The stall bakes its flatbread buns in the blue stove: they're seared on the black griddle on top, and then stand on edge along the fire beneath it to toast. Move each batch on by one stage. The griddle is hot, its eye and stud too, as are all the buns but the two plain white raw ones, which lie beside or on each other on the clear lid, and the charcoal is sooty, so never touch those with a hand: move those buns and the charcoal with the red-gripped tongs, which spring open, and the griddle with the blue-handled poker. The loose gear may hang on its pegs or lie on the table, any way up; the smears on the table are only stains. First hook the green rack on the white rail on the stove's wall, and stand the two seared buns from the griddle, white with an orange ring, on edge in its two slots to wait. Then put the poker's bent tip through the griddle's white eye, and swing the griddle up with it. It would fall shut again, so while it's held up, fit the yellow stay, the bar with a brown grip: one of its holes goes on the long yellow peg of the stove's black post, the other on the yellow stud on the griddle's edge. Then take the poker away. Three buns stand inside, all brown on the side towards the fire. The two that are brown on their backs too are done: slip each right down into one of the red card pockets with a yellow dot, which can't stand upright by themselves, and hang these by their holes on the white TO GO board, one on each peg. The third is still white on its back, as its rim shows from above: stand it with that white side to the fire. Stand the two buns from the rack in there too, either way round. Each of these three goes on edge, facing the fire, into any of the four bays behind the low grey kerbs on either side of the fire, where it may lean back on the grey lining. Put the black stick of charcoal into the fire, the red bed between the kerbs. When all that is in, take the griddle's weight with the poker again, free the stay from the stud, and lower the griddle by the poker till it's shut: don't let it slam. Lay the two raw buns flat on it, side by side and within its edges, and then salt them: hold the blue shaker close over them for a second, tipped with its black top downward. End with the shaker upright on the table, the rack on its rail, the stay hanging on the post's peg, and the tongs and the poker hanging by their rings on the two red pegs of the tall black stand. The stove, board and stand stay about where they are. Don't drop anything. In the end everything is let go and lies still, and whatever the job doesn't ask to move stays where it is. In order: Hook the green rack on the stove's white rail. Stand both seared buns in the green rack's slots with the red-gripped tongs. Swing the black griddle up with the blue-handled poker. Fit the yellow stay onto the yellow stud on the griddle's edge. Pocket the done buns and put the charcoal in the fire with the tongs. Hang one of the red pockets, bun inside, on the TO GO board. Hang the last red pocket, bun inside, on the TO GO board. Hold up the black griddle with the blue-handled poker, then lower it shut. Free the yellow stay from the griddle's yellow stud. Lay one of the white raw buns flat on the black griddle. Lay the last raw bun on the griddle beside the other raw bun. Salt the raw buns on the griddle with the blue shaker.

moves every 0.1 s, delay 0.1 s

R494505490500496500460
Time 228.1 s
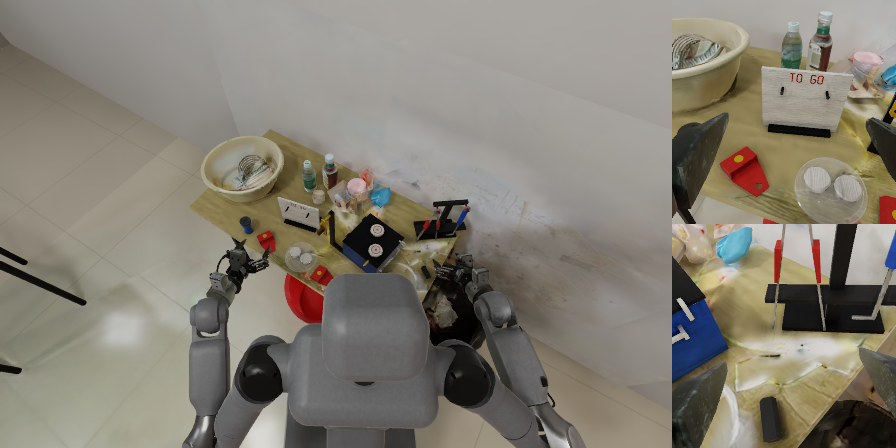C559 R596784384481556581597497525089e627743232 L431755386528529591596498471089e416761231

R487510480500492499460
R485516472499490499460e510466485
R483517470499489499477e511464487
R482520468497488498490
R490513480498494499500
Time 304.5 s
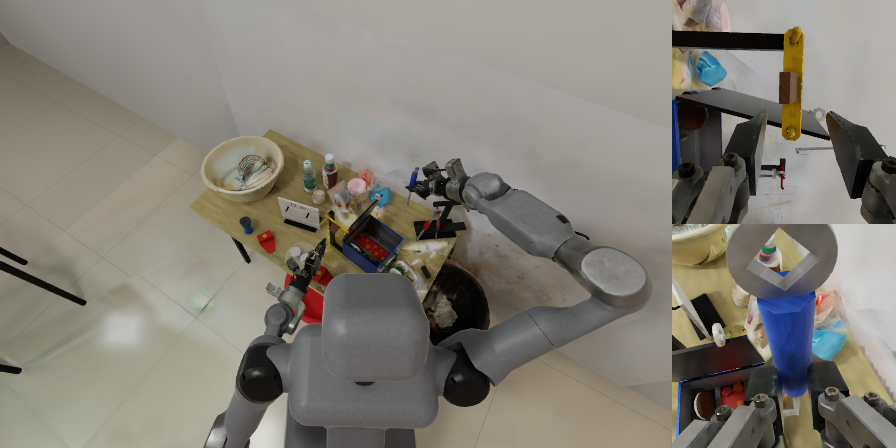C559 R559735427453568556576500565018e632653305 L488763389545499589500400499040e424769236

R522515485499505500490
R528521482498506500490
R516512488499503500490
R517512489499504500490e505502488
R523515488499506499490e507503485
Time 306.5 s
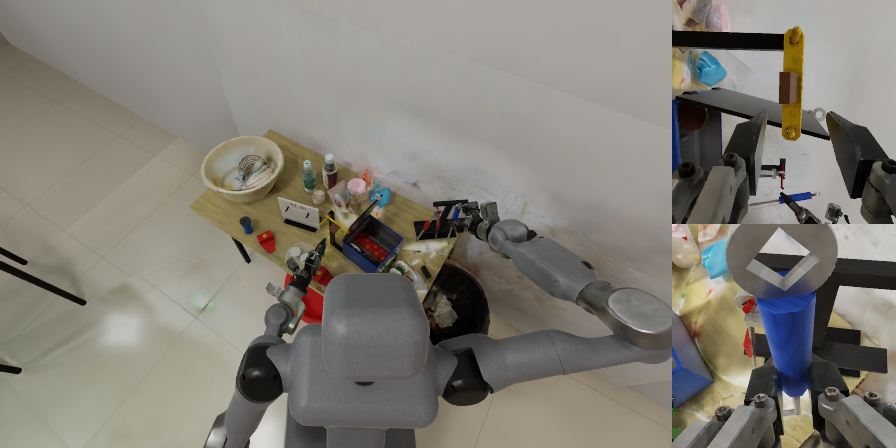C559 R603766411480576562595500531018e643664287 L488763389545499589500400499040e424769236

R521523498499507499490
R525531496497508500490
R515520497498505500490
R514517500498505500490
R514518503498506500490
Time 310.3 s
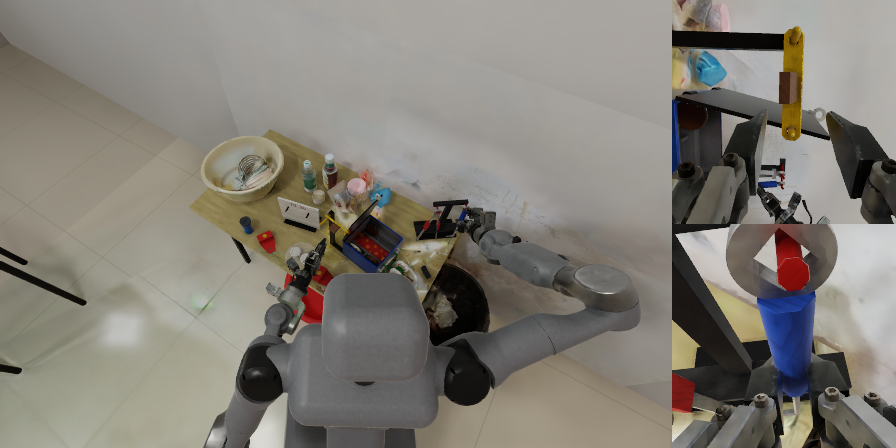C559 R619788425495570571600500508018e642675305 L488763389545499589500400499040e424769236

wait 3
R501500499500500500540
R501500500500500500540
R500501500500500499540
R500501499500500499531
R499501499500499500518
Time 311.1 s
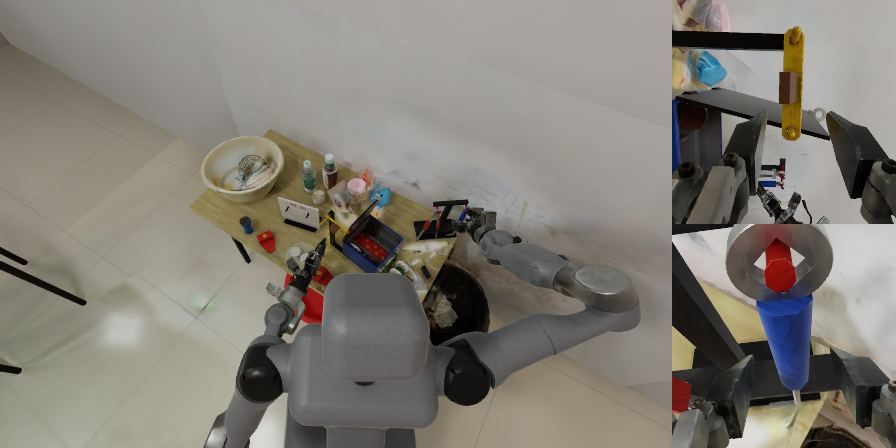C559 R620788425495570572600500507059e643675305 L488763389545499589500400499040e424769236

R499501499500499500509
hold
hold
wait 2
R502497497
R502494494
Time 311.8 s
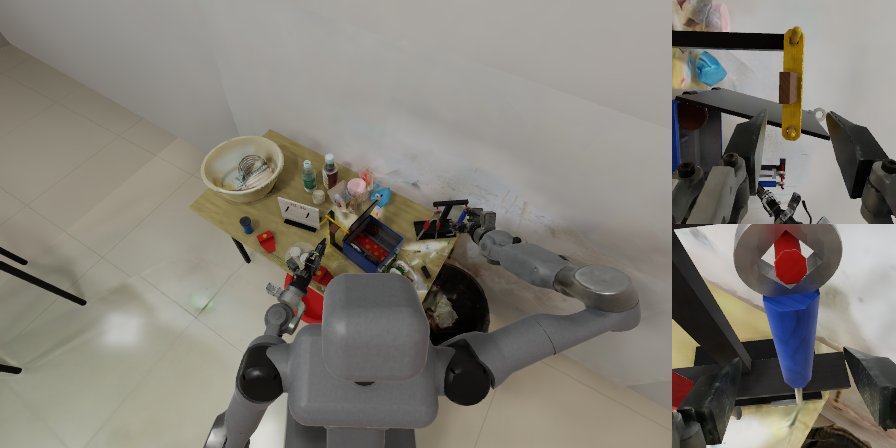C559 R620788425495569572600499508071e643675304 L488763389545499589500400499040e424769236

R500491490
R500489488
R496486483
R492484479502501501500
R478489480503501501500
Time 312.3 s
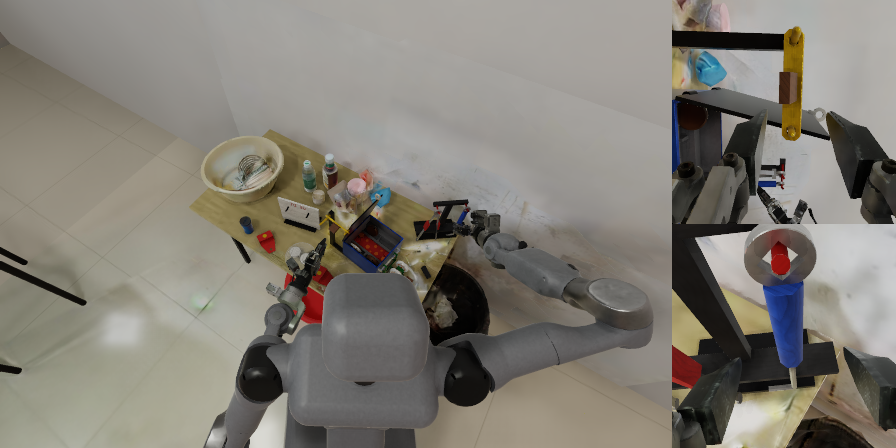C559 R620783419496569572600499507071e645675296 L488763389545499589500400499040e424769236

R467496483502501501500
R461498484502499501500
R462500489e500504504
R465501494e498501512
R470501497
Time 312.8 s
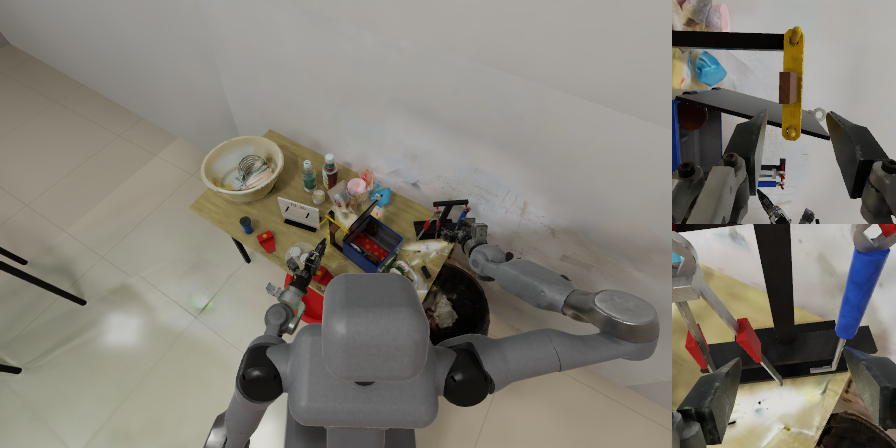C559 R606781412496566575600499506071e647677292 L488763389545499589500400499040e424769236

R475501497
R480501497
R485503501
R489505503
R492505504
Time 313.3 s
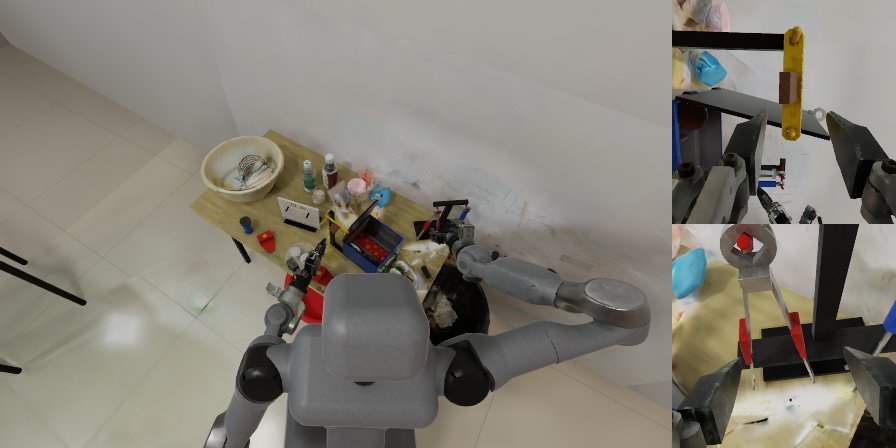C559 R596781412495566575600500506071e645676298 L488763389545499589500400499040e424769236

R493504504
R494504504
R494504504499500500500
R494504504
R496501503
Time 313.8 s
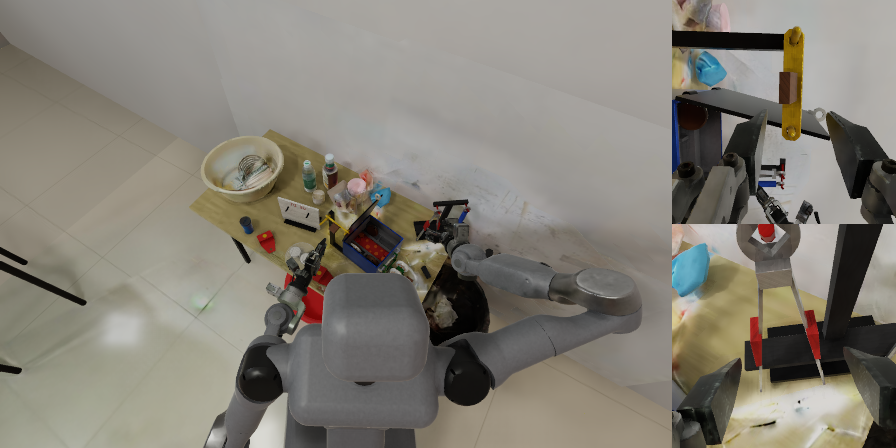C559 R594784414496567574600500506071e643675304 L488763389545499589500400499040e424769236

R498501501
hold
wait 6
R500505505500499500505
R499509509500499500505
R499510510
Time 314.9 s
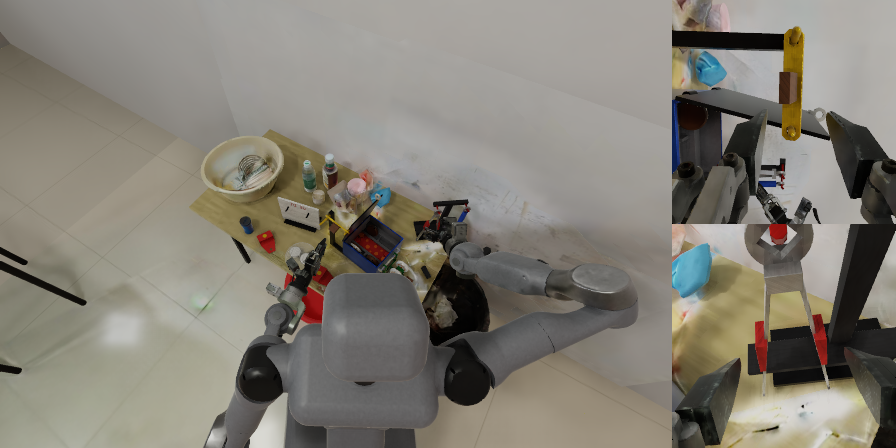C559 R593785416495567574600500507073e642675307 L488763389545499589500400499040e424769236

R498507505
R499505504
R499505505
R499505506
R499506506
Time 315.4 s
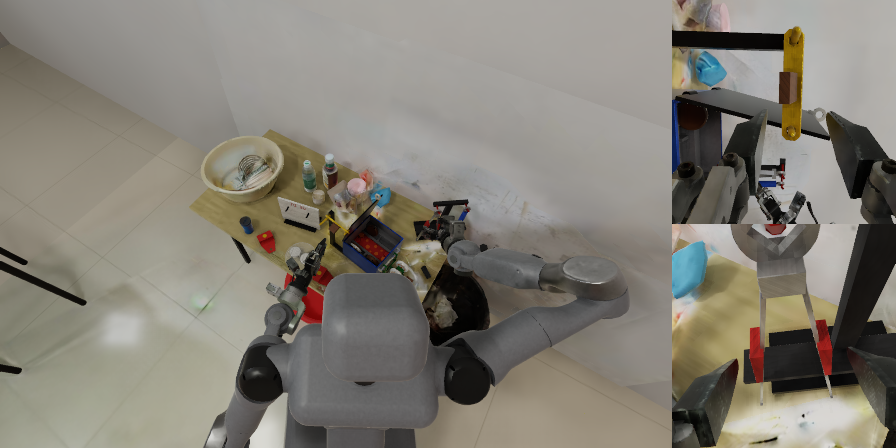C559 R593788419495567574600499507075e639675312 L488763389545499589500400499040e424769236

R498506505
R499505505
R499503503
hold
hold
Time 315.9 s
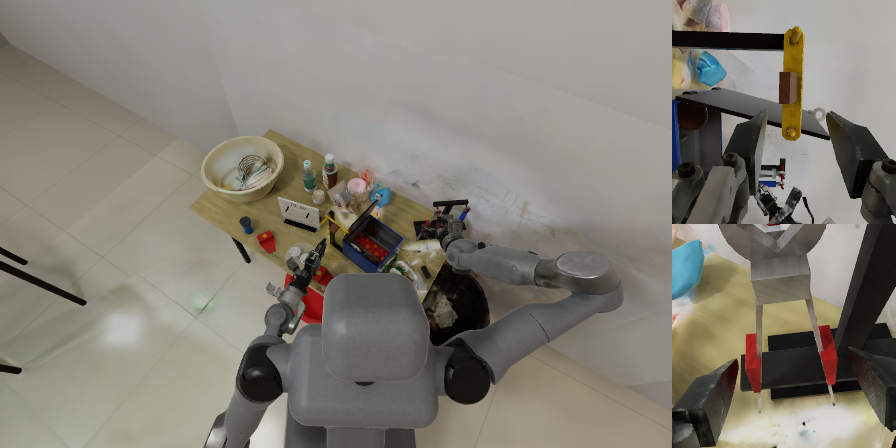C559 R593790421495567574600499507075e638676315 L488763389545499589500400499040e424769236

hold
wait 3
R499500500501500499460
R499500500501500499460
R499501499500500500467
R500500499500500500485
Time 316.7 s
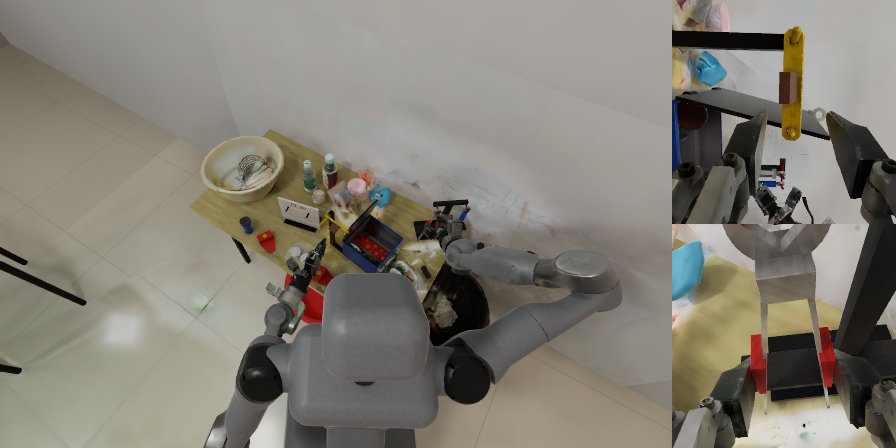C559 R592790422496567575600499507045e638676315 L488763389545499589500400499040e424769236

R500500499500500500494
hold
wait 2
R500497494495500500507
R501495489490500500500
R501493488490500500500
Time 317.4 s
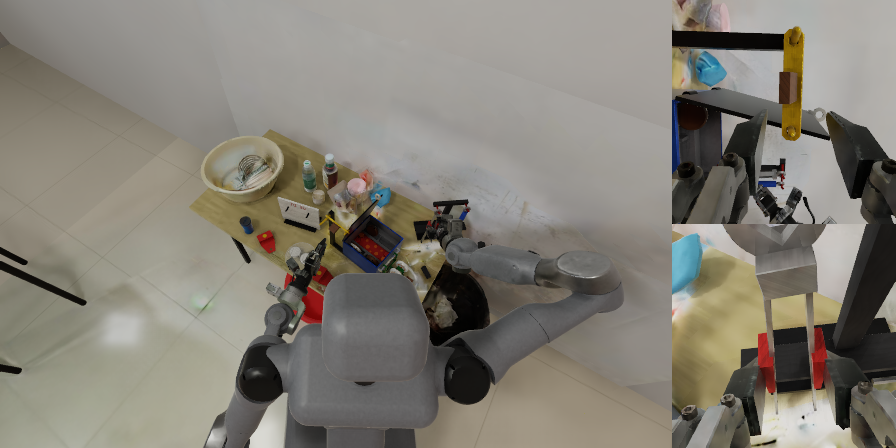C559 R592790419496571571600499507038e638675314 L488763389545499589500400499040e424769236

R502492488492500499500
R502492487494500499500
R502492487495500499500
R502493485
R502494485
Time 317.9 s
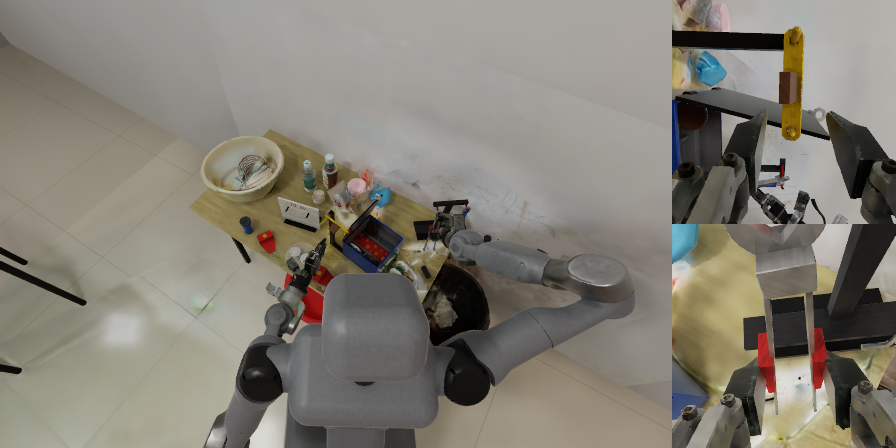C559 R593787412496579561600499508038e639670309 L488763389545499589500400499040e424769236

R502497485
R502498489
R502498491
R502498492
R502498492
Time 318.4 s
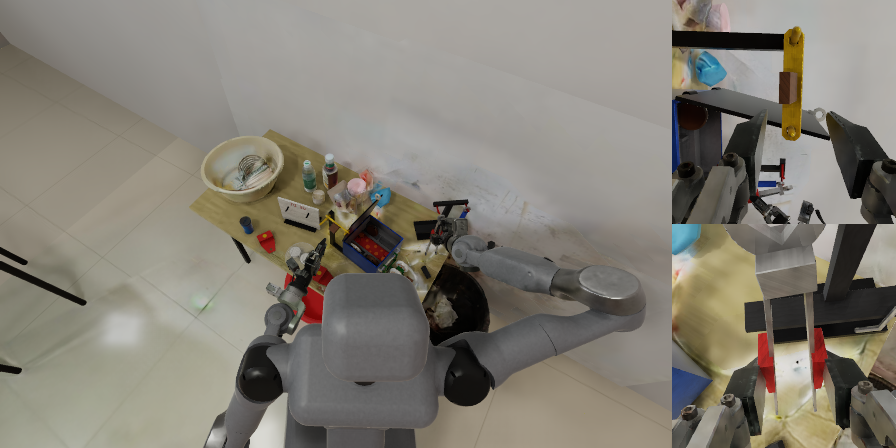C559 R593785407496579561600499507038e642671303 L488763389545499589500400499040e424769236

R502498493
R502498493
R501499494
R501500496e504505494
Re503505496
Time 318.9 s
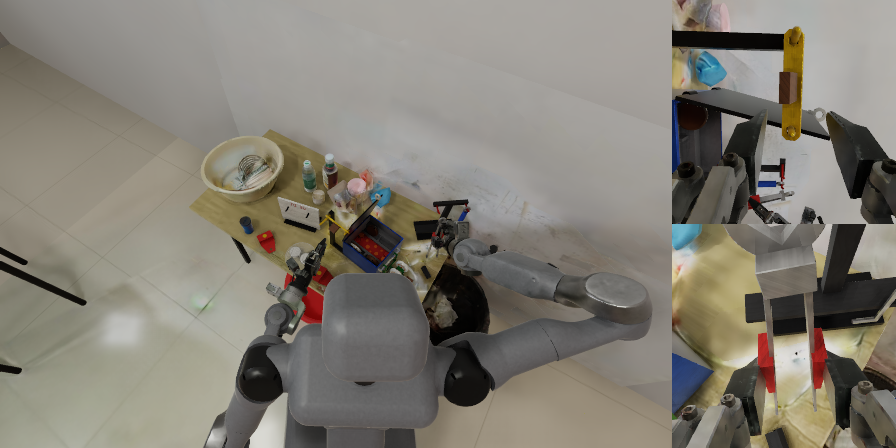C559 R593785403496579561600499507038e643672299 L488763389545499589500400499040e424769236

hold
hold
hold
hold
L500508499502506505540
L500516497505512510540
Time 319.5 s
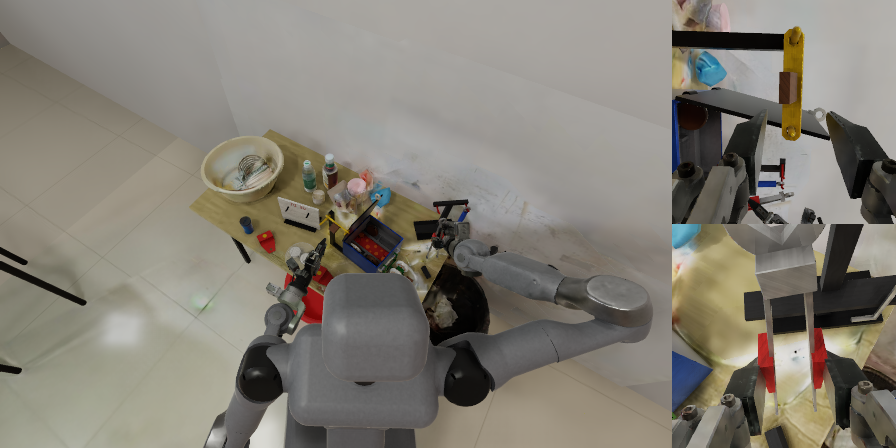C559 R594785403496579561600499507038e644673298 L488763388547499588501400498045e422769237

L496522499506513513534
L496523499506513513515
L496522499506513513505
L496522499506513513500
L496521499506513513500
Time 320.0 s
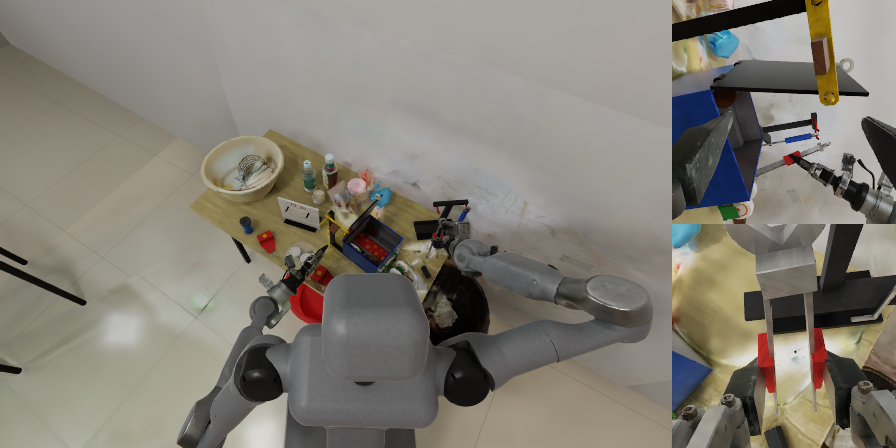C559 R594785403496579561600499507038e644673298 L488772386567502574520403484084e408764246

L497521499506513512500
L498519499506513512500
L497518500506513513500e468480533
L498515500506513513500e467476535
L498515499506513513500
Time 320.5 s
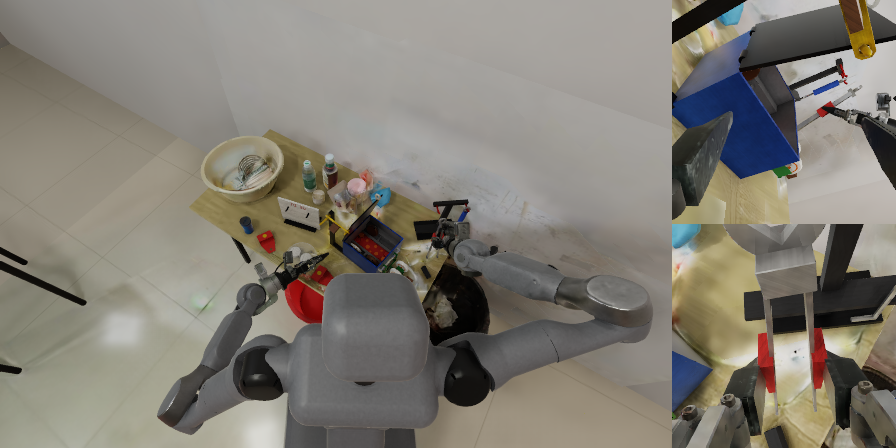C559 R594785403496579561600499507038e644673298 L488780385582510556535413465084e394757260

L499513499506514512500
L498512500506514513500e482482533
L498511502507513513500e482479533
L499511500507513513500
L499511500506513513500
